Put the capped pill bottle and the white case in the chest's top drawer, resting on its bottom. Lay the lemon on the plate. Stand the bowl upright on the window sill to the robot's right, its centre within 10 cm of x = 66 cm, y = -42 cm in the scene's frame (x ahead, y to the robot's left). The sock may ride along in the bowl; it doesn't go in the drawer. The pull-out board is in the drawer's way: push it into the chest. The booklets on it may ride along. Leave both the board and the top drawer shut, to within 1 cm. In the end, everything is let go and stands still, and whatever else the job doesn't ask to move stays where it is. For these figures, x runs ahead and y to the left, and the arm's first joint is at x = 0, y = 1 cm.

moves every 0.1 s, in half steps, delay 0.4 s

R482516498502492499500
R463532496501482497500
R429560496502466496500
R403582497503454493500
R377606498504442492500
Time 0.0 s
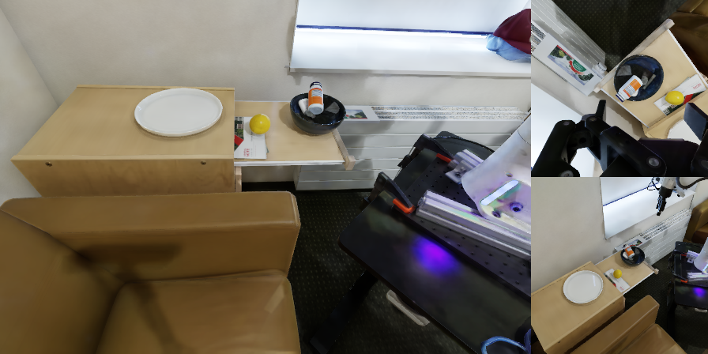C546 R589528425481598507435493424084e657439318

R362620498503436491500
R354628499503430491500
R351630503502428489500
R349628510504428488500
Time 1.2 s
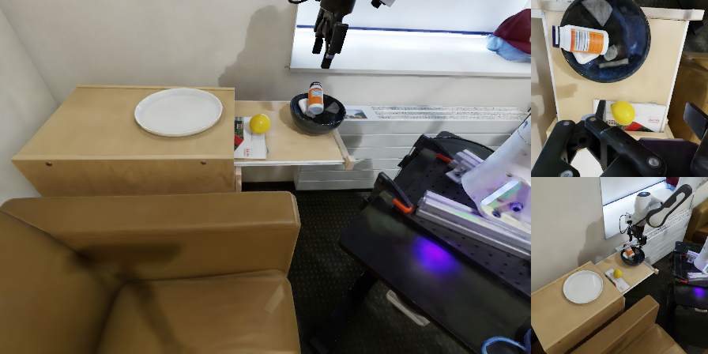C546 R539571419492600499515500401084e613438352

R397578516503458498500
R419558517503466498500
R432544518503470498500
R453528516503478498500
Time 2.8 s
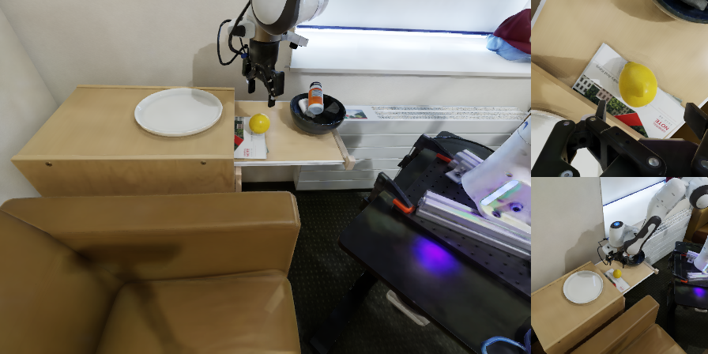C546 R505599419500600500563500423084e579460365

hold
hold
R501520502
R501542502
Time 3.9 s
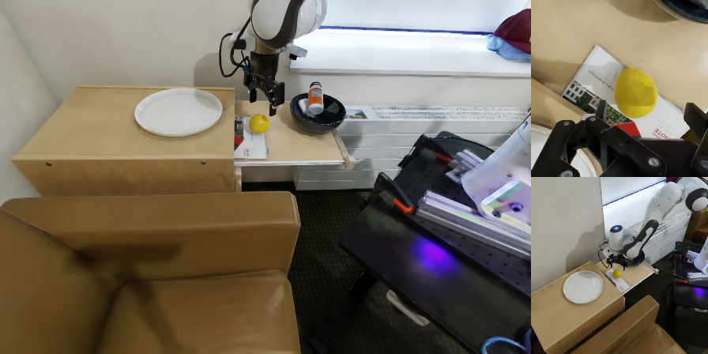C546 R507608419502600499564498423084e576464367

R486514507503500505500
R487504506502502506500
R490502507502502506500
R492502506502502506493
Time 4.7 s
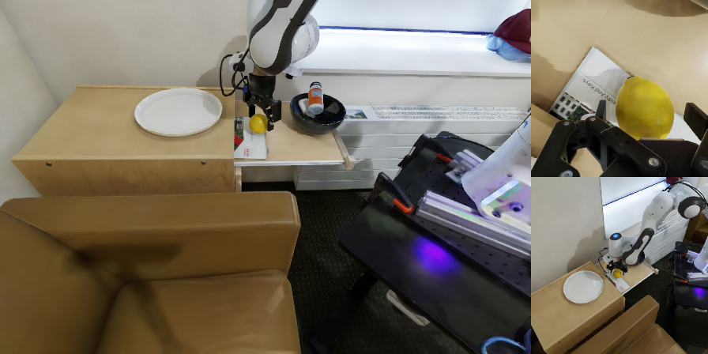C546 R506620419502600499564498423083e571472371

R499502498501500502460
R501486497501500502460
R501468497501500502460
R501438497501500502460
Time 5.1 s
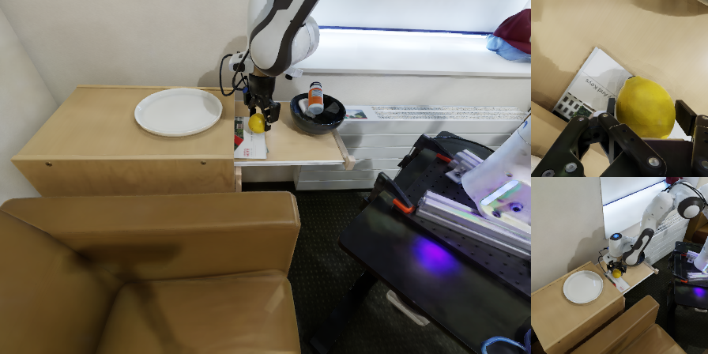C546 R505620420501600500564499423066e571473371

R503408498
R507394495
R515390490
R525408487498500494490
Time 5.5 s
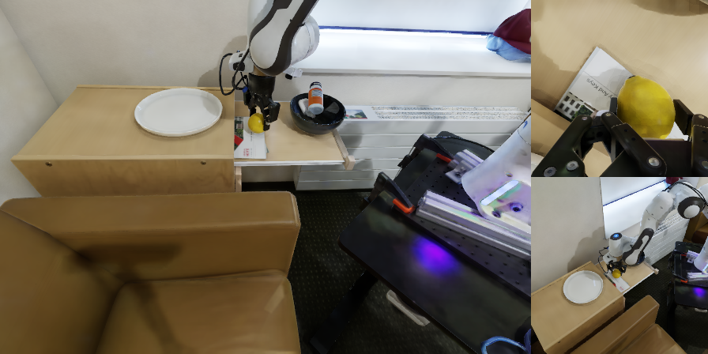C546 R505619420500600500564500423061e572472371

R530426487497500492490
R531450488497500492490
R529468489500500493490
R528478491500500493490
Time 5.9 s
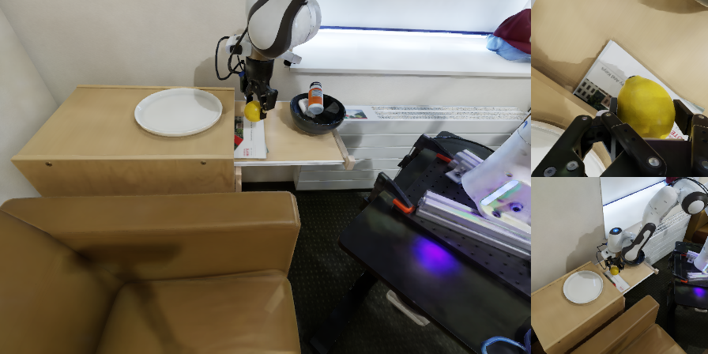C546 R502609421497600501564503423061e574467369

R526482492500500493490
R523480494500500493490
R521478495500500493490
R518480495
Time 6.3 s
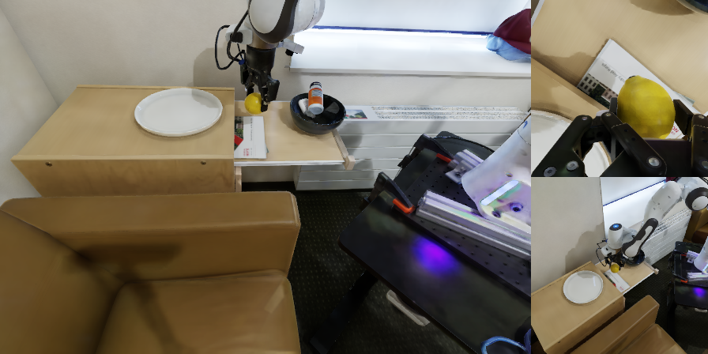C546 R502603421497600500563502423061e577463368

R514482495
R509490496
R505496497
R502502499
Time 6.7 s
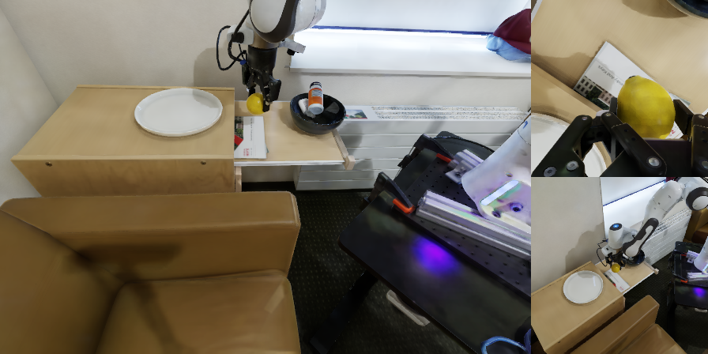C546 R504603420499600500564501423061e577462367

R498506501
R497506502
R495504503
R495504503
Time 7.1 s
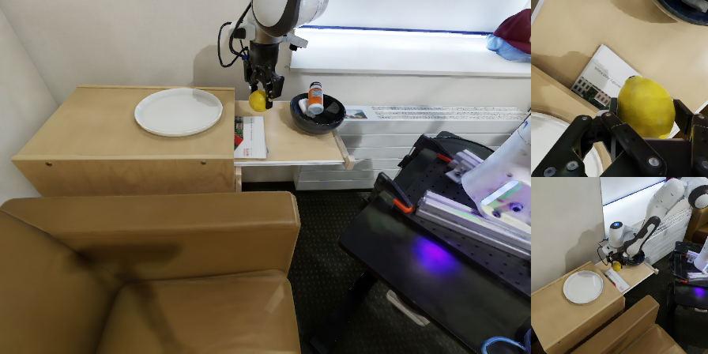C546 R506600420500600500564500423061e579460366

R495504503
R495504503
R495504503
R495504503
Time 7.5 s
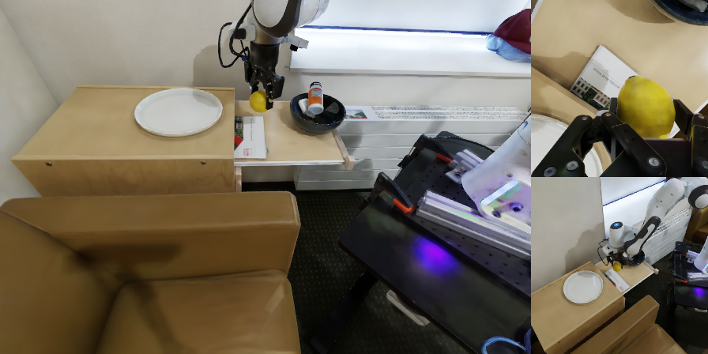C546 R506601419501600500563499423061e579460366

R475504505502500503490
R452502509503500508490
R405502515506500513490
R366502518508500519490
R328504522512500524490
R306508525512500528490
R298512528512500528490
R299514533512500528490
R316518533511500526490
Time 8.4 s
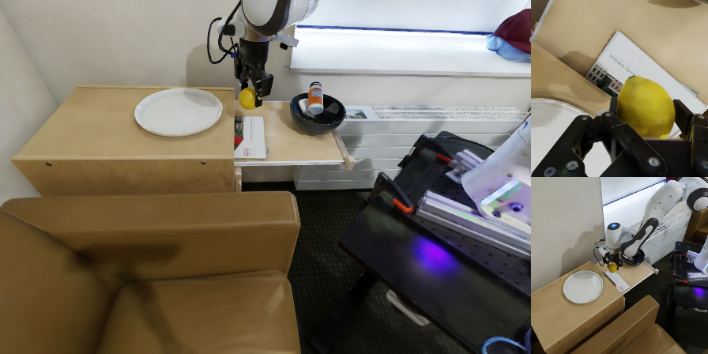C546 R495599421496600503563505423061e576464366

R333520533512500524490
R371534529508500519490
R402548524506500515490
R436554520502500510490
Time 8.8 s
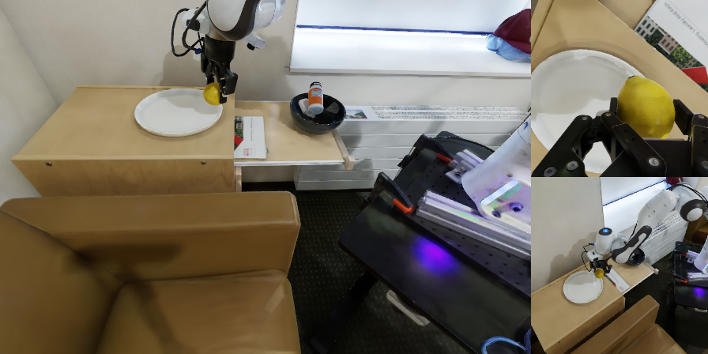C546 R469598423484598508562517424061e568475367

R458556517503500508490
R471546515502502506490
R478536513502502506490
R481522511502502506490
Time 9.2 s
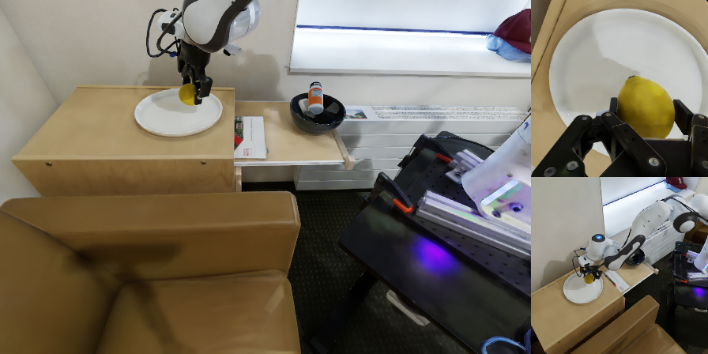C546 R453602425477597512561524425061e562488368

R482512510502500506490
R485504510502500506523
R485502510500500507523
R487502509500500507523
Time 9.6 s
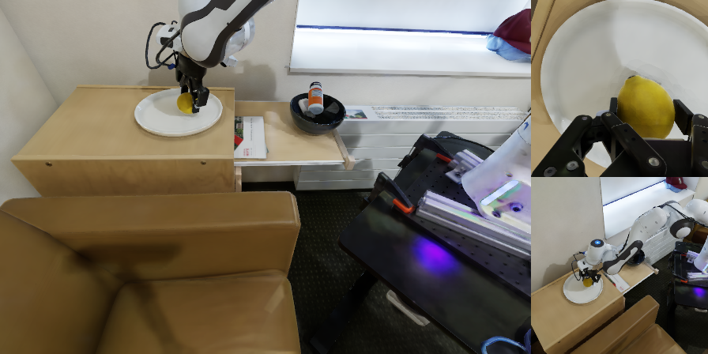C546 R450609425477596512561524424061e560495368

R489504508499500506517
R492508506499500503509
R495510503
R496508501
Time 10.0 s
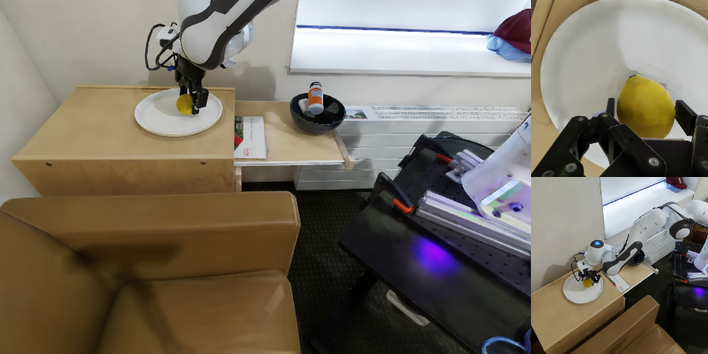C546 R450610426476596513561525425066e559496369

R497504499
hold
hold
hold
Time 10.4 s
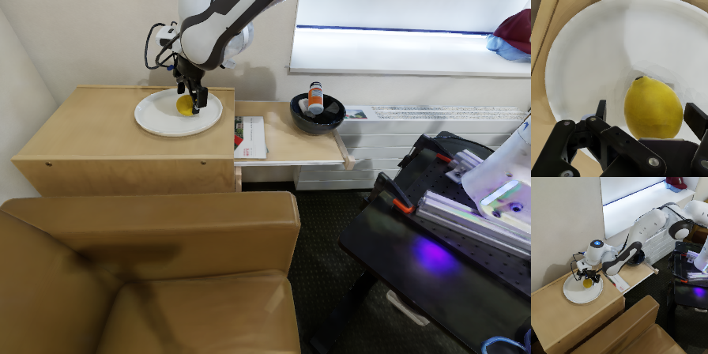C546 R449610427474596513560526424084e559498369

hold
hold
hold
hold
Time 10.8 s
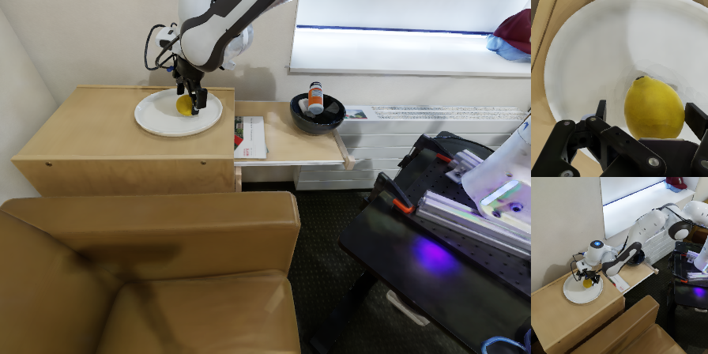C546 R448610427474596513560526424084e559498369

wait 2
R503480498
R503460498
R506420498
R510388498
R542384490498508497500
R572392481498514494500
R626430471499528491491
R667460464501538487491
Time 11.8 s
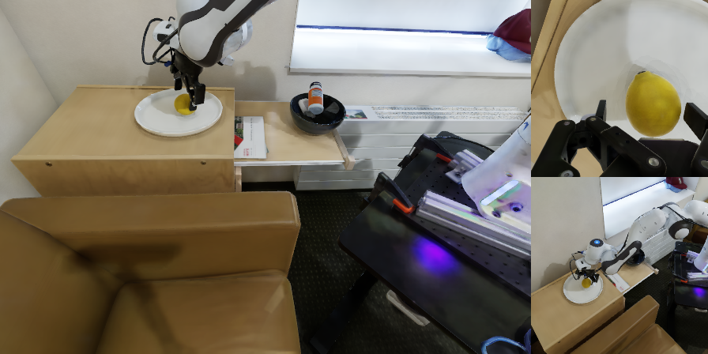C546 R446605428472595514560528425084e560496369

R699482457504548488486
R715490453505552489494
R725488449504554492488
R728484449504556495493
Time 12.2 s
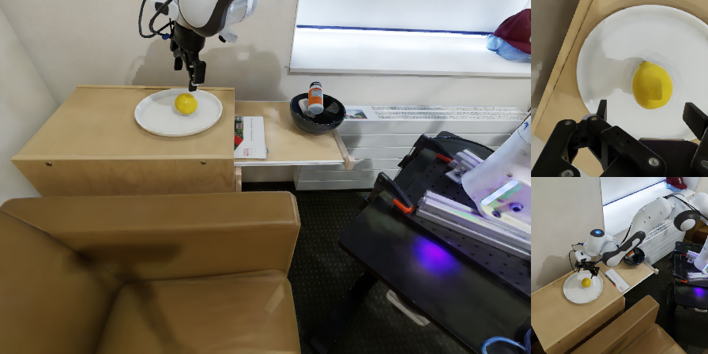C546 R451591428473595516555528422078e564483366

R726480447504556495488
R724480447502556496494
R718480446503556498488
R714482447503556498494
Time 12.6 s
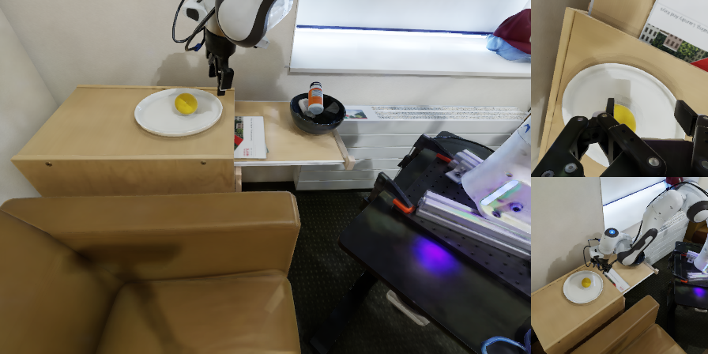C546 R476592424483596524538529412064e569467357

R708492448503554501489
R701500446501550502495
R680522450499540503494
R659538453499530506500
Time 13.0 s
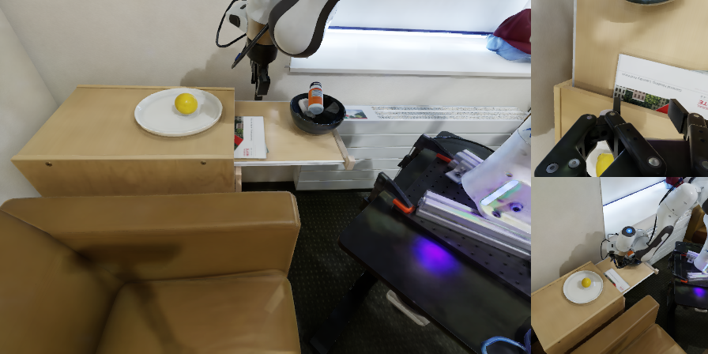C546 R505591420495595531516531406051e577455347

R626546461497520507500
R602548468497512507500
R571536480499508506500
R552528491499508506500
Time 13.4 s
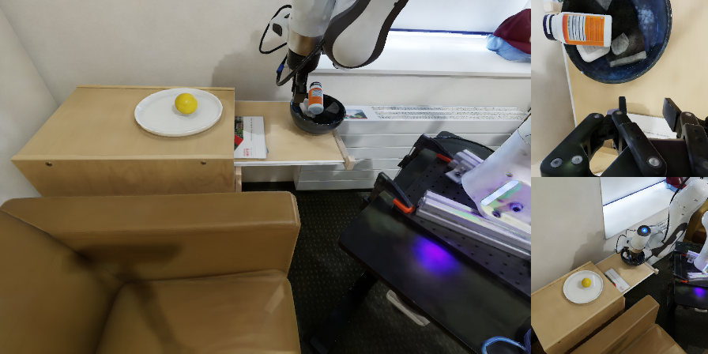C546 R532593415504594534497534406043e584449340

R530516498501508504500
R517508500501508504500
R508502502501506504500
R506500501501506504500
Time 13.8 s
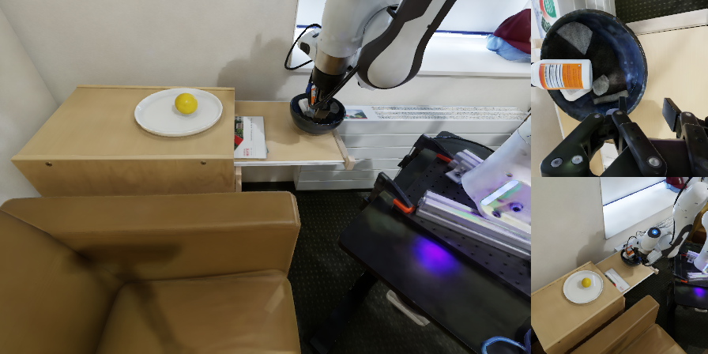C546 R547600410505594532493533406042e584449340

R507498500501506504500
R507498500501506504500
R507498500499506503500
R506498501
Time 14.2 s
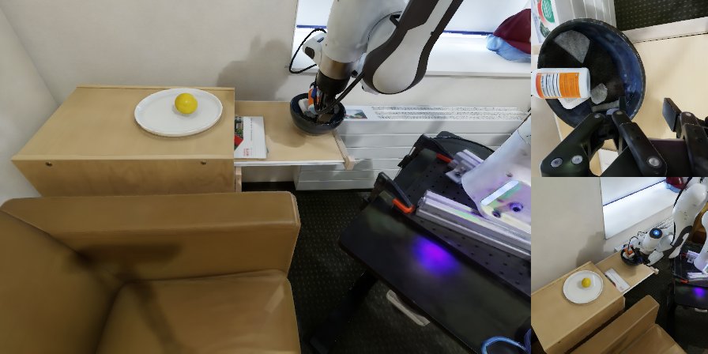C546 R549602410505594533493533406042e583450340

R504498502
R502496503
hold
hold
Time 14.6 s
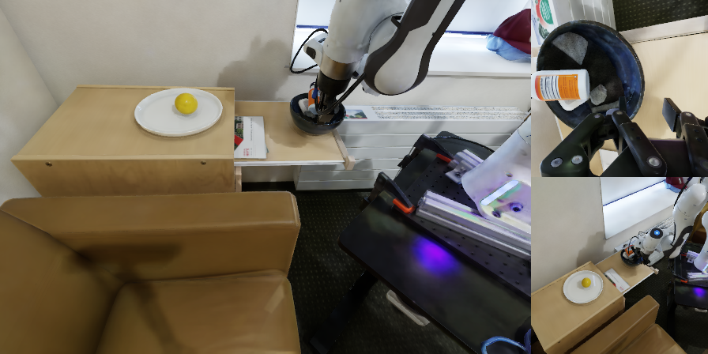C546 R549602410504594533490533406042e583450340

hold
hold
R498498497
R498498497
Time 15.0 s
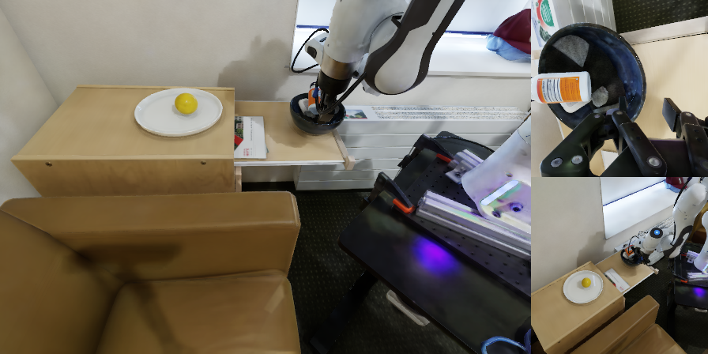C546 R550602411504594533489533406042e583450340

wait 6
R504518502
R503536505
R505558514
R503576525
R503578532
R497576534
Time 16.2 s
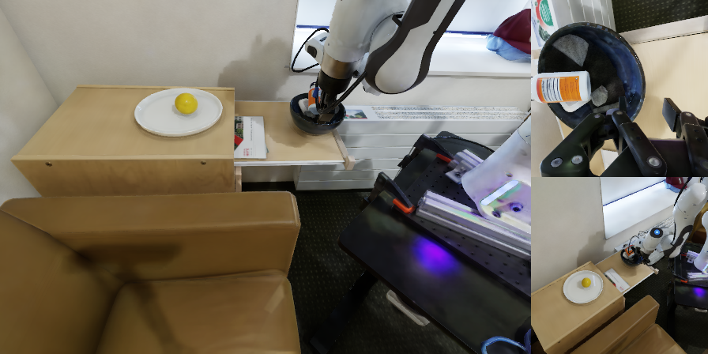C546 R550602410504595532489533406042e584449340

R494564531
R491556526
R490542521504498499493
R490532517503500501493
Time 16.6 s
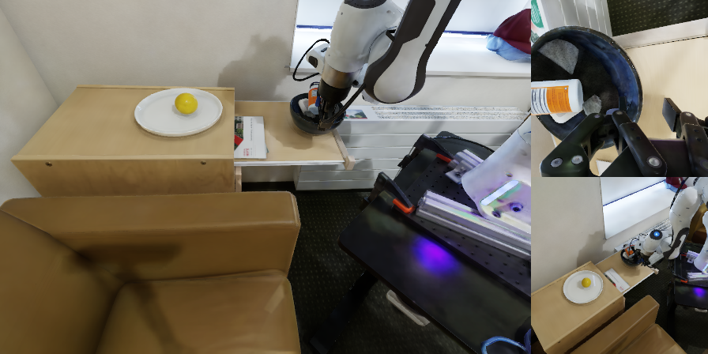C546 R552609411503595531489531406042e579454345

R492524513503500501488
R492520510503500501494
R492520510503500501488
R494520509502500499494
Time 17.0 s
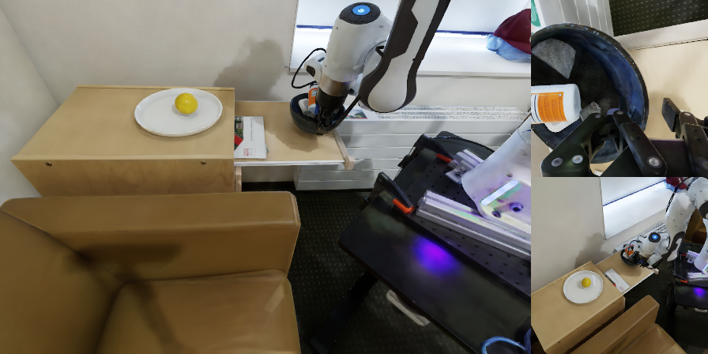C546 R552614413504595531490532406038e574459347

R496518508502502499472
R497514507502502499478
R496510505503502501480
R499504503500500500488
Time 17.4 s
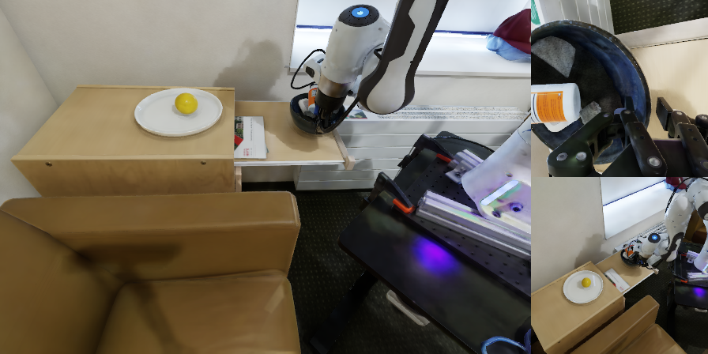C546 R551615414503595532490532406025e573460348

R504502502500500500490
R504500502500500500490
R504480502500500500490
R504460502
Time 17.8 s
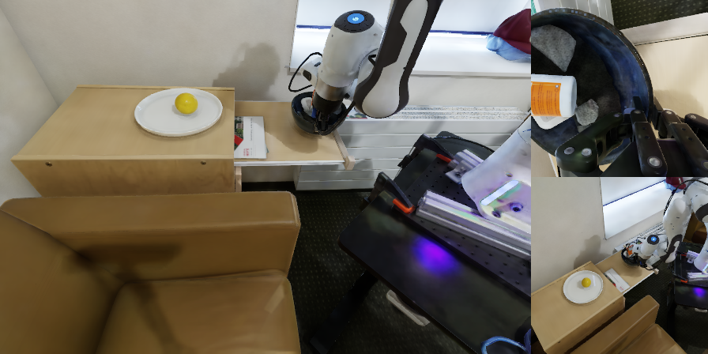C546 R550618415503595532490533406010e571462348

R506430501
R504400499
R501378494
R497368482
R499384474494496502490
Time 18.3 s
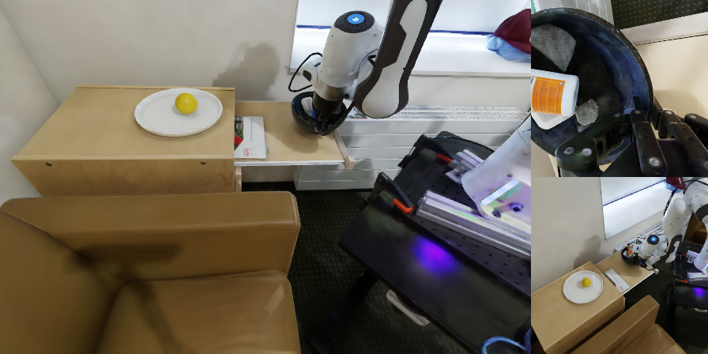C546 R550617415504594533490533406010e572461348

R504406471491496501490
R508436470491494501490
R509458474490494500490
R508472480493494500490
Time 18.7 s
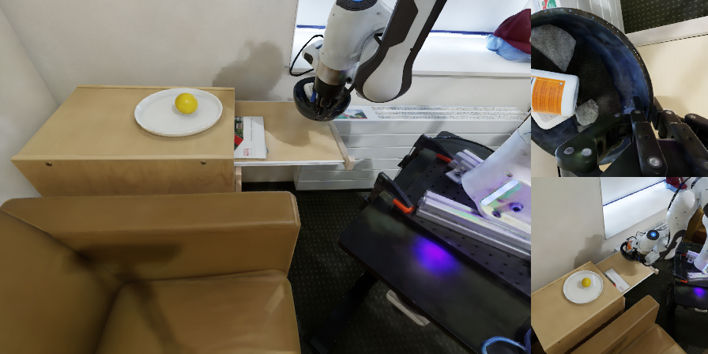C546 R550606419505593536488536408010e577455343

R506476484494494499490
R501476487494492499490
R498476487496492501490
R496478488494494502490
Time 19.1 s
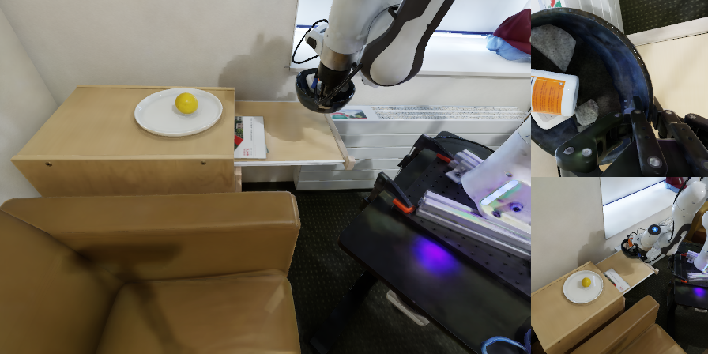C546 R550599417505594535487535407010e584449341

R495480489495496503490
R494486492
R495492496
R496498498
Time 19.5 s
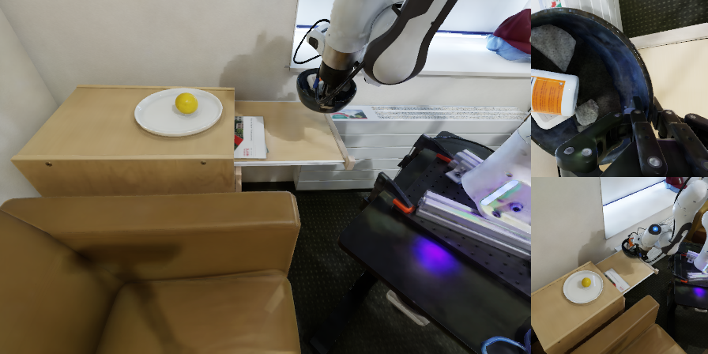C546 R551598416505594534489535407010e586448341

hold
R498504504
R499504506
R499504506
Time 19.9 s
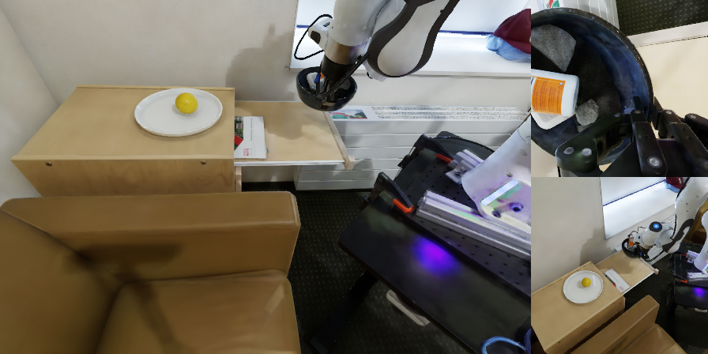C546 R551595414503595532490532406010e590445342

R499504506
R499504506
R499504506
R498504504
R496502505
R495502503
R492500503
R492500503
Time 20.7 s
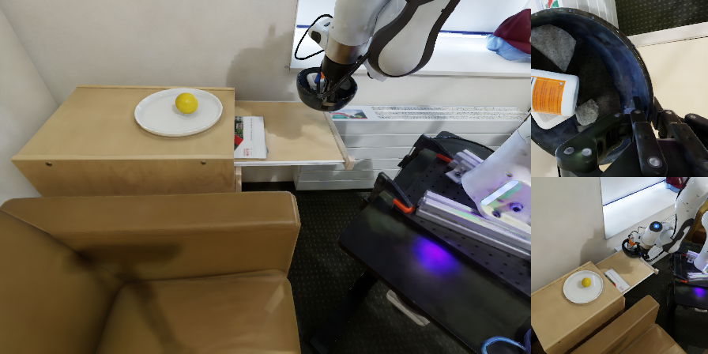C546 R551596414504595532490532406010e590445342

R494500502
hold
hold
hold
